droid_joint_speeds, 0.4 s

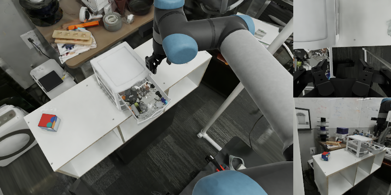R joints -210 -74 89 -104 -90 -27, 583 -179 220, 0 0 -100, -5 -100 0, 64. Camera 270 155 844, 35 -29 -89, -64 -77 0

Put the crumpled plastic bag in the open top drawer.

[-0.26, 0.60, -0.42, -0.18, 0.00, -0.22, 0.25]
